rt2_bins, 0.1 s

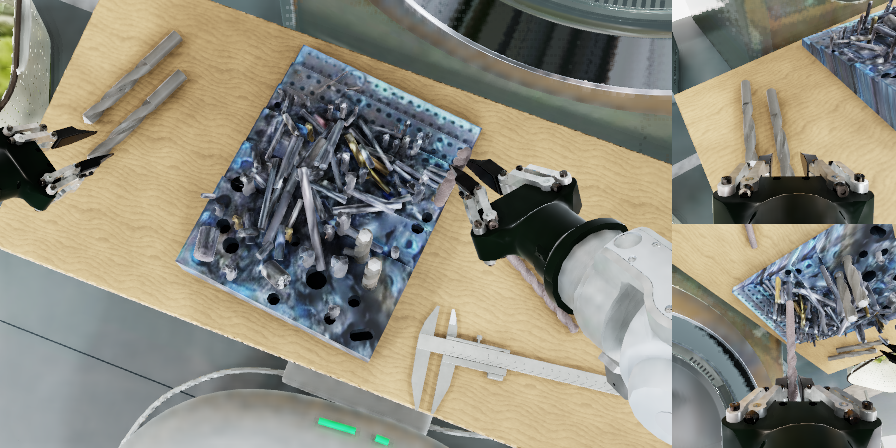R 432 2 504, 44 55 -71, -77 64 2, 11. L 386 389 284, 61 -32 -72, -54 -84 -8, 31. Camera 202 34 1221, 20 7 -98, 34 -94 0

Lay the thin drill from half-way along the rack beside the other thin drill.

0 129 119 128 131 133 124 255 126 126 136 131 126 121 174
